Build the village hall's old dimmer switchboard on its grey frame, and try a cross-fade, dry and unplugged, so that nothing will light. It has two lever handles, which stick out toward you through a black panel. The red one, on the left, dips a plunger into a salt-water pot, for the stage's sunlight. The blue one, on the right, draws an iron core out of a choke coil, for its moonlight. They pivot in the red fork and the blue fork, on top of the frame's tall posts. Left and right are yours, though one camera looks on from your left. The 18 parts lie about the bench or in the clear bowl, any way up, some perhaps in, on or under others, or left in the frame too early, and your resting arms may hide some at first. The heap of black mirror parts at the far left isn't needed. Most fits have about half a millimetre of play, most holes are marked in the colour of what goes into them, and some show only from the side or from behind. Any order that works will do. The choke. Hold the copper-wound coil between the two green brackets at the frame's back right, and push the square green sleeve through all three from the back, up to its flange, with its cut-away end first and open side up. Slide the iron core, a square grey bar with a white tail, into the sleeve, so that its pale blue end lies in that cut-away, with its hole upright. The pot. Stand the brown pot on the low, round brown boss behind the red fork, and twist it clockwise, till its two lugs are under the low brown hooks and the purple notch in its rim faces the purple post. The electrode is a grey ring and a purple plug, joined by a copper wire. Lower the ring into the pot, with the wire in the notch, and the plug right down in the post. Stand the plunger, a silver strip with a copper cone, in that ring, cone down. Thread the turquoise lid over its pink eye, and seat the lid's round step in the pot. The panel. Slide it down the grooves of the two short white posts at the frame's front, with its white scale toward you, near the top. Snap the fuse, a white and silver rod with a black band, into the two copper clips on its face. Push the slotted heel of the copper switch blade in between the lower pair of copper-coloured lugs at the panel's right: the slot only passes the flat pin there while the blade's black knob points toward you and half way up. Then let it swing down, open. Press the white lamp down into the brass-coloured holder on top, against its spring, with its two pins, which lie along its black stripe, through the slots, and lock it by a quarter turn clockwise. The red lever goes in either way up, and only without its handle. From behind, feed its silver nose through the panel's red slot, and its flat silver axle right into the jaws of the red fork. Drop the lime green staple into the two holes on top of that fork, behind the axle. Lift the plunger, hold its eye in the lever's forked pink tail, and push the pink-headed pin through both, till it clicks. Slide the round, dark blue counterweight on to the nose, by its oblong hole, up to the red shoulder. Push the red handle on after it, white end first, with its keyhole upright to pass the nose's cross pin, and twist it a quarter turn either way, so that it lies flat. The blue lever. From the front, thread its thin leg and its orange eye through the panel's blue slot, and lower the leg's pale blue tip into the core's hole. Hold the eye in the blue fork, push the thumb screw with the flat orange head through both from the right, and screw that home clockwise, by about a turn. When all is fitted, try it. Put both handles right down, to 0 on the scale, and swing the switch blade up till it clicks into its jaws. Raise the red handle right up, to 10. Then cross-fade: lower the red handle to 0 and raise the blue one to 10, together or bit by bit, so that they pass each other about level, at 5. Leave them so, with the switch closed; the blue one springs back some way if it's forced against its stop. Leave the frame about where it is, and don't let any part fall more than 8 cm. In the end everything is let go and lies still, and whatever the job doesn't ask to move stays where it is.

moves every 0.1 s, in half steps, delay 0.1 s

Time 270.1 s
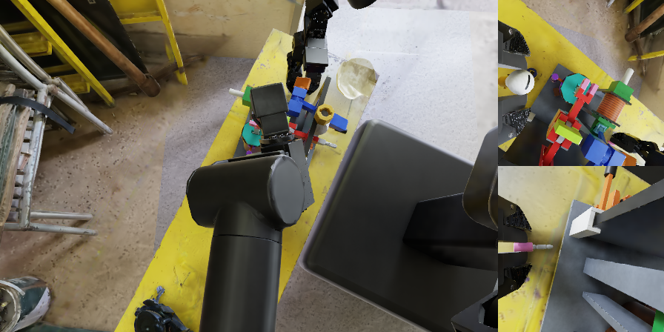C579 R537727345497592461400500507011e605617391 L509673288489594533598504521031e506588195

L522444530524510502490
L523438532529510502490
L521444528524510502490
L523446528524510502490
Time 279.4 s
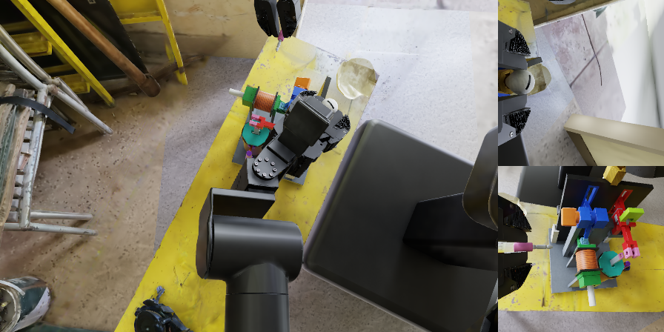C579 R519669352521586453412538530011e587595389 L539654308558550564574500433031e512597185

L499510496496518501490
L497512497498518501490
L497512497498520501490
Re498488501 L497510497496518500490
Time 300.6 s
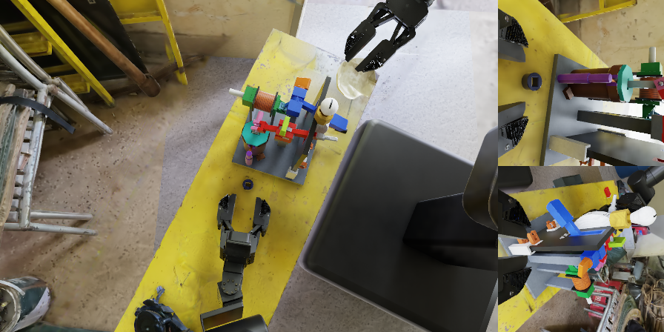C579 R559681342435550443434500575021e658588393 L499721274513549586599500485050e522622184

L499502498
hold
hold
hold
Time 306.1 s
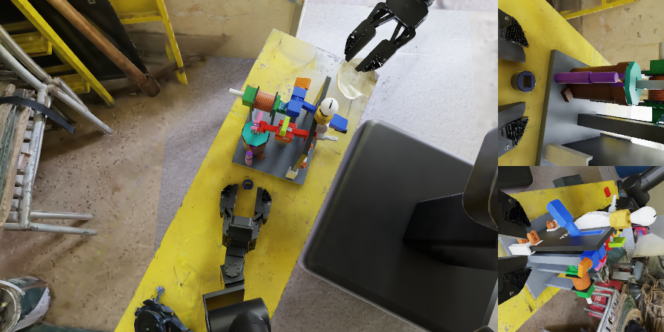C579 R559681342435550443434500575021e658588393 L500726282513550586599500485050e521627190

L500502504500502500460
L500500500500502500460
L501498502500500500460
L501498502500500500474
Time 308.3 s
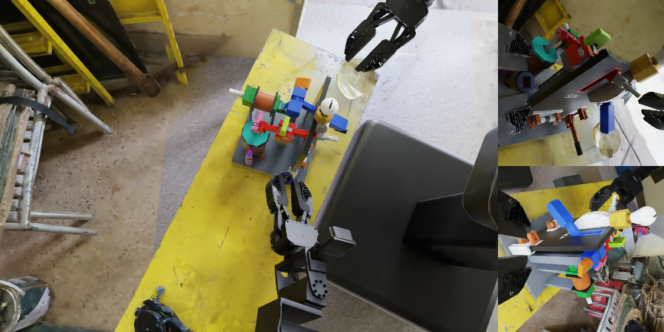C579 R559681342435550443434500575021e658588393 L523691281495541591584551482027e532603164

L558436500509504535490
L560436501509504535490
L559440508508504533490
L558442517508504533490
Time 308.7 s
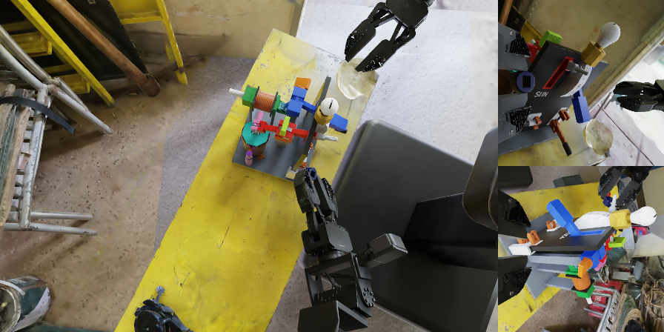C579 R559681342435550443434500575021e658588393 L535676281487532594565574483027e539598158

L551452528507504530490
L542466533507504523490
L533474532506504517490
L525482522504502511490
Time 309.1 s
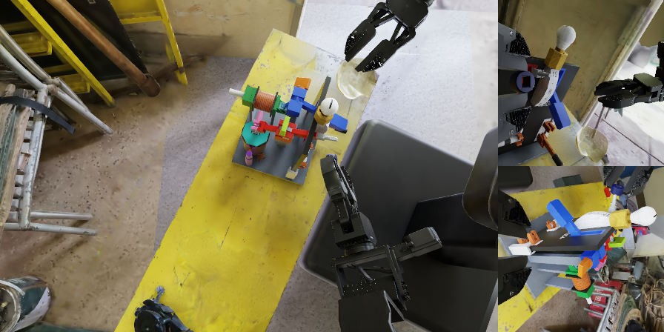C579 R559681342435550443434500575021e658588393 L542669286484526595551585485027e540599158

L520488520504502509490
L517492522503502507490
L516492520503502507490
L513492517502500506490
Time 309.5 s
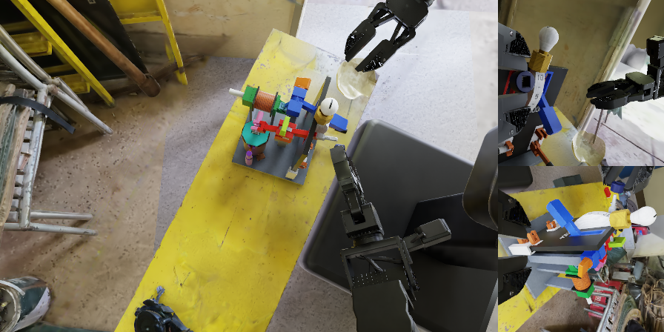C579 R559681342435550443434500575021e658588393 L545667290484523596544589486027e537603160

L511494513501500504490
L511494511
L511494511501502504490
L509494512
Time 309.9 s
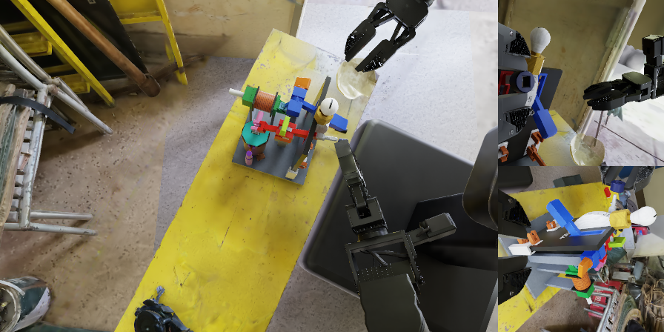C579 R559681342435550443434500575021e658588393 L547666292483522596541590487027e536605162

L508496510501500504490
L507496508
L508498504
L505498502
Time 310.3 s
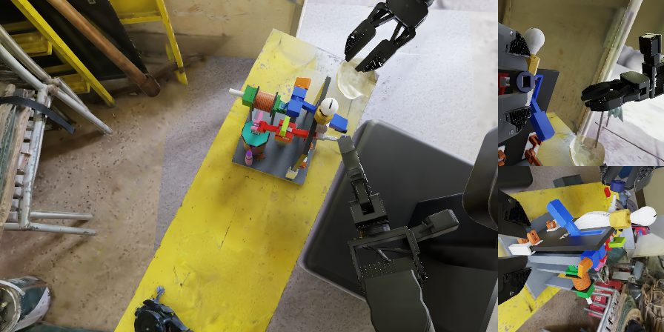C579 R559681342435550443434500575021e658588393 L548665294483521596539591487027e535607163

hold
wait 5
L501500502499500503490
L500502504498500505490
L495504504
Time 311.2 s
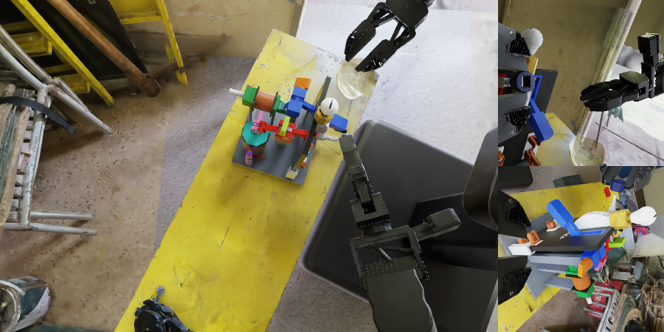C579 R559681342435550443434500575021e658588393 L548665294482521596538592487027e534608164

L487506505
L479510506
L478510508
L485506506
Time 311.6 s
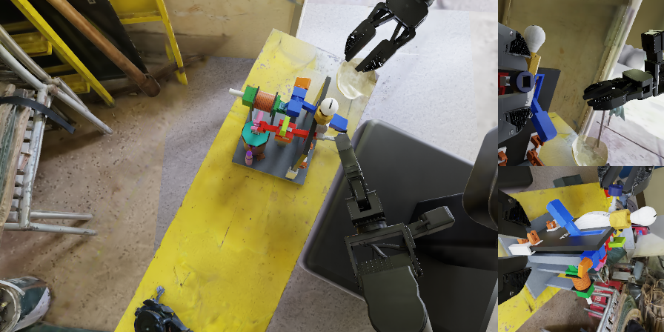C579 R559681342435550443434500575021e658588393 L546666295482522596538592486028e533608165

L487504505
L485504506
L487504505
L489502504
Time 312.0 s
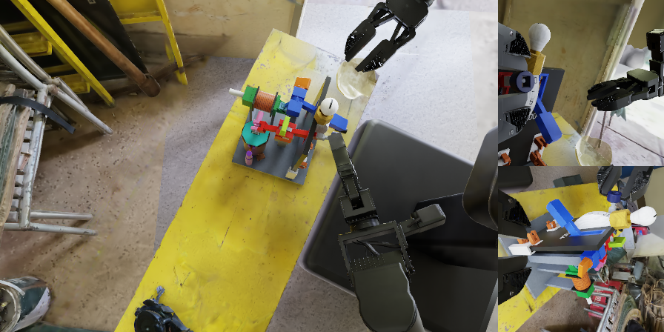C579 R559681342435550443434500575021e658588393 L543668296482522596537592486028e532609166

L491504504
L489504504
L489504504
L488504502
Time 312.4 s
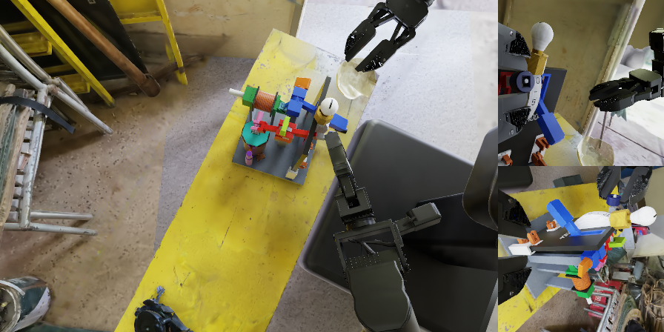C579 R559681342435550443434500575021e658588393 L542668297482521596538592486028e532609166

L488504502
L493502503
L496502501
hold
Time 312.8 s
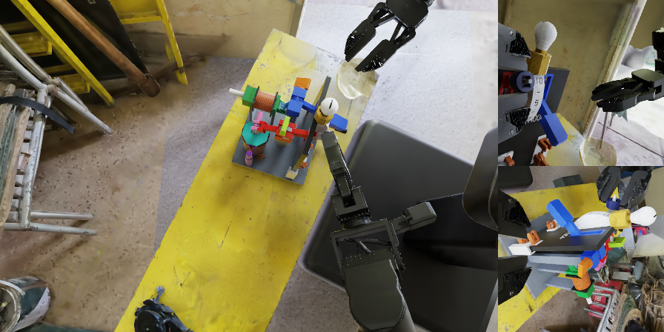C579 R559681342435550443434500575021e658588393 L541669297482521596537592486028e531609166

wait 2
L493504503
L489504504
L487504505
L486504503
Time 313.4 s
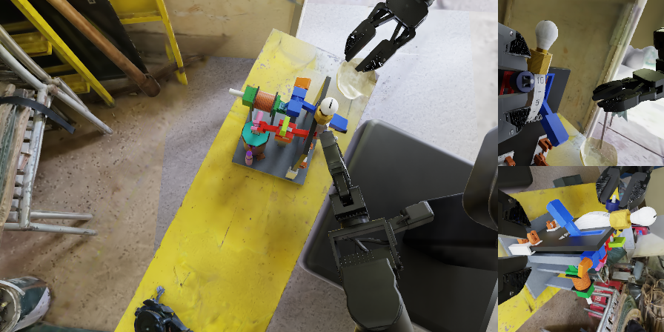C579 R559681342435550443434500575021e658588393 L540669298483521596538592487028e531609167

L482506504500502500490
L481508505
L480508503
L490504502
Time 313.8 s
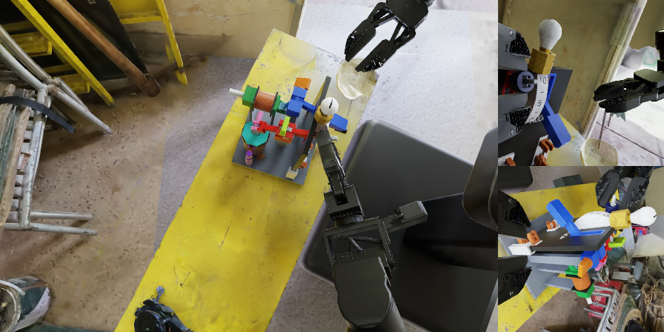C579 R559681342435550443434500575021e658588393 L538670298484521596538591486028e530609167

L490502502
L492502501
L492502501
L492502501
L492502501
L492502501
L492502501
L492502501
L492502501
L492502501
L492502501
L492502501
L494502500501504502490
L496500500503506501490
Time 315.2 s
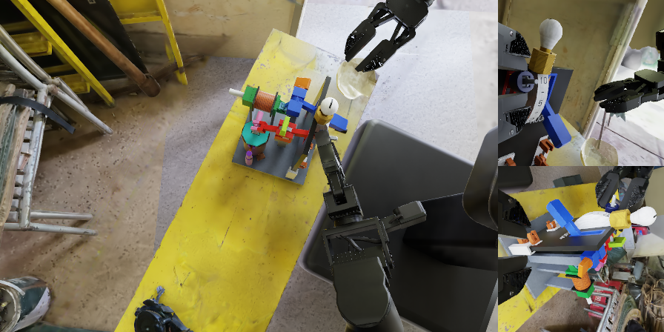C579 R559681342435550443434500575021e658588393 L538670298485521597538591487028e530609167

L496500500503508501490
L499500498504508499490
L497500499502508499490
L497500499502506499490
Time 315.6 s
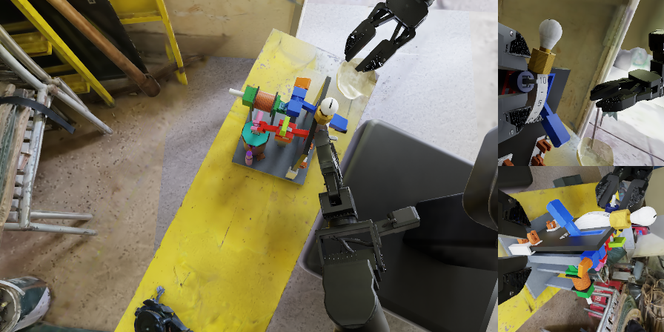C579 R559681342435550443434500575021e658588393 L538670298490519598538592486028e530608167

L494502500
L490502502
L492502501
hold
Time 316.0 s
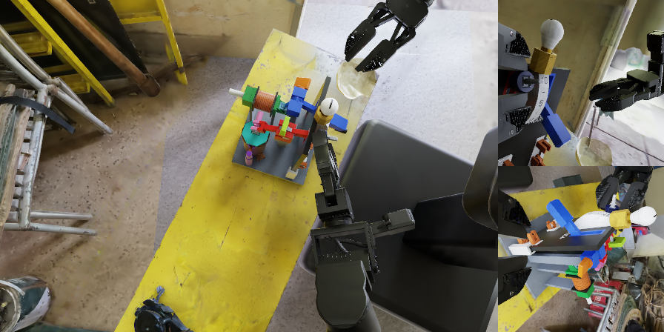C579 R559681342435550443434500575021e658588393 L537670298492518598538592486028e530607167

hold
hold
L498500501500500500514
L498500501500500500512
L500500500498500501510
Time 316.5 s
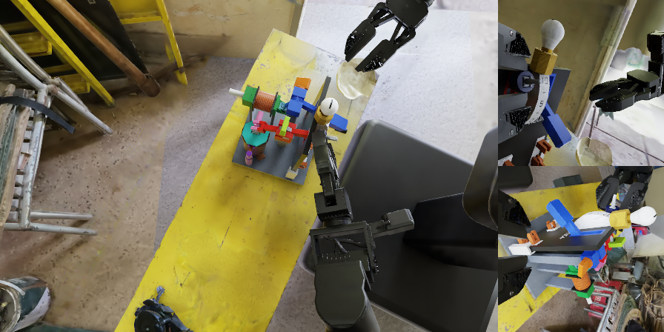C579 R559681342435550443434500575021e658588393 L537670298492518598538592486034e529607167

hold
hold
hold
hold
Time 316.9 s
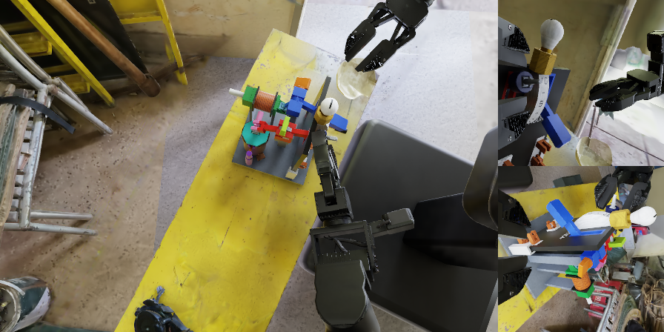C579 R559681342435550443434500575021e658588393 L537670299492518598538592486037e530606166

L501496470
L504490441
L502496425496500500511
L497502424492500501511
L496504448494500502509
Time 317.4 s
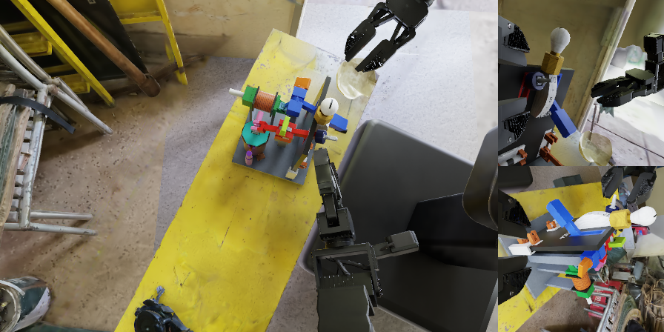C579 R559681342435550443434500575021e658588393 L537669286492521598537591484044e538599159

L486514452487500505500
L481524443479502506500
L472526438477502507500
L471528438477502507500
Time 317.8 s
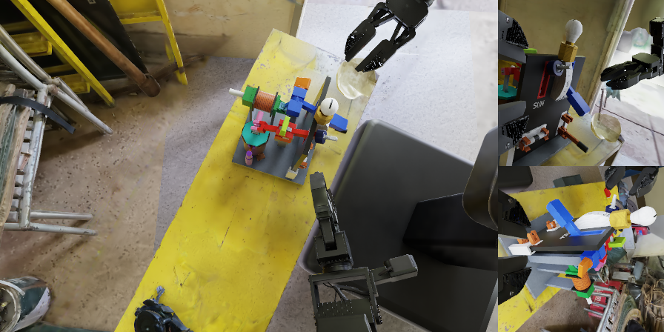C579 R559681342435550443434500575021e658588393 L535673276493530595534590474048e546593155

L471530438475502507500
L471530438478504508500
L471528440478504508500
L470530437475502507500
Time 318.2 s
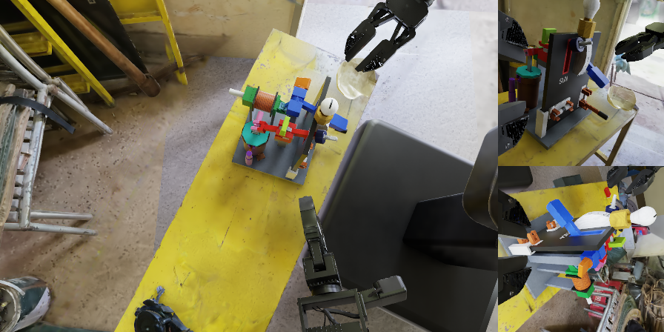C579 R559681342435550443434500575021e658588393 L529680262493548588529585456048e553587152

L473528440475502507500
L472528438475502507500
L472528438477504507500
L472528438478504508500
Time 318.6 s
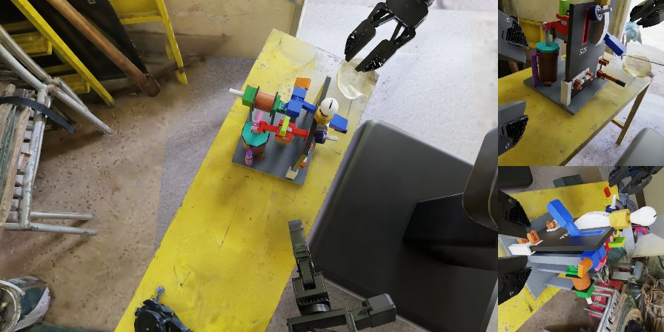C579 R559681342435550443434500575021e658588393 L525685251492560579524578443048e557584150

L471530438476502509500
L472530438475502507500
L475528439477504507500
L475528439477504507500
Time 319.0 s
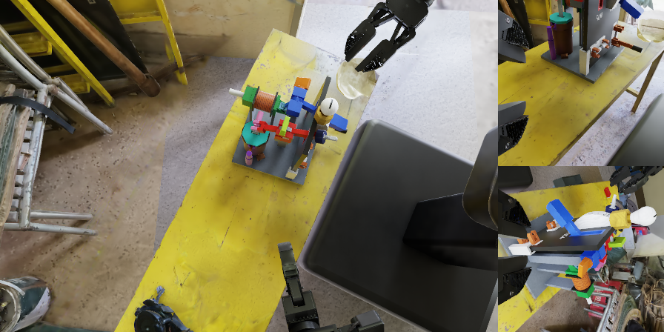C579 R559681342435550443434500575021e658588393 L519691239490572568519569430048e559582150

L474530437475502507500
L475530439475502507500
L474530437475502507500
L472530436475504507500
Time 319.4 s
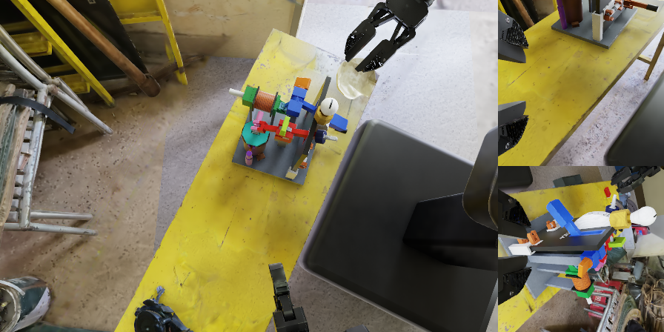C579 R559681342435550443434500575021e658588393 L514697227488583555514556418048e560581150

L472530438477504507500
L475530439476502505500
L478532440476502505500
L474530441477504507500
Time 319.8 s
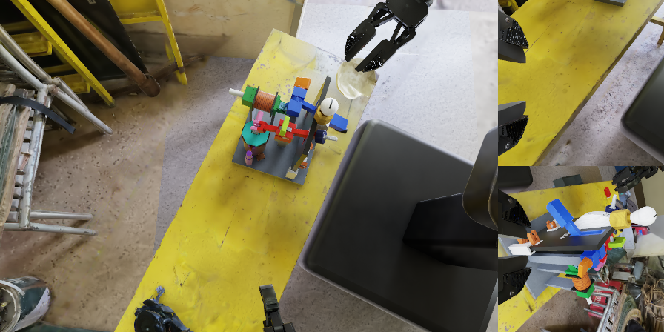C579 R559681342435550443434500575021e658588393 L508704212484591538510540409048e558581150

L476530441475504507500
L475530439475504507500
L476530443477504507500
L478532440476502505500
